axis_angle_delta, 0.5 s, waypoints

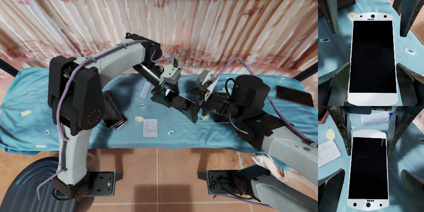R 282 -100 129, 51 79 -34, 85 -53 5, 87. L 307 -53 101, -50 -76 -43, -84 54 2, 69. Camera 56 7 563, 42 0 -91, -1 -100 0

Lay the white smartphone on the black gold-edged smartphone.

right position: -0.1 0.4 -1.5; rotation: -0.29 0.95 0.11 3.1
left position: 0.0 0.0 -0.2; rotation: 0.07 -0.87 -0.49 0.4; gripper: 4.8
